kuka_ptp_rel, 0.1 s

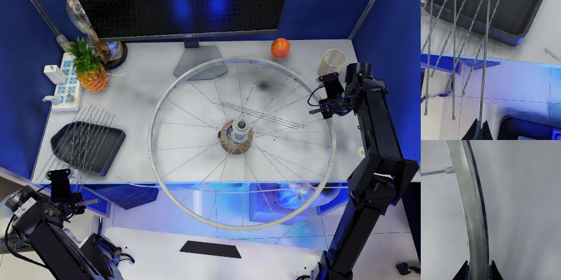R joints -5 126 112 -55 -9 -26, 514 -322 80, 33 11 -94, 38 -92 3, 13. L joints 57 43 32 -56 22 40, 147 410 81, 49 10 -87, 22 -98 1, 2. Camera 12 -14 886, 40 7 -91, 11 -99 -2

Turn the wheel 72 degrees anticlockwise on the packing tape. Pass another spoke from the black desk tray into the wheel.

R: PTP_REL {A1 0.18, A2 0.75, A3 1.32, A4 -0.65, A5 -0.07, A6 -0.35}
R: GRIP(0.0)
L: GRIP(0.0)
